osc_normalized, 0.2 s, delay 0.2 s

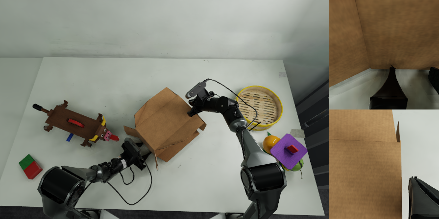R 474 -118 140, 44 47 -77, 72 -70 -1, 0. L 291 90 15, 56 -60 -58, -73 -69 1, 54. Camera 62 -21 943, 42 2 -91, 2 -100 -2

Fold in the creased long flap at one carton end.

[0.000, 0.000, 0.000, 0.000, 0.000, 0.000, 1.00, 0.000, 0.000, 0.000, 0.000, 0.000, 0.000, -0.08]
